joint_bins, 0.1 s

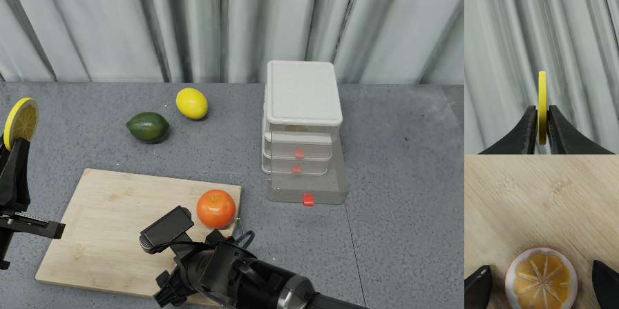R joints 59 106 -76 -13 33 25, 258 84 29, 39 33 -86, 69 -72 4, 71. L joints -1 40 -34 34 -29 -24, 247 233 348, 89 -21 39, -13 -96 -23, 5. Camera 2 4 653, 62 2 -78, 3 -100 0

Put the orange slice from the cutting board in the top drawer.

128 128 128 128 128 128 159 128 128 128 128 128 128 2
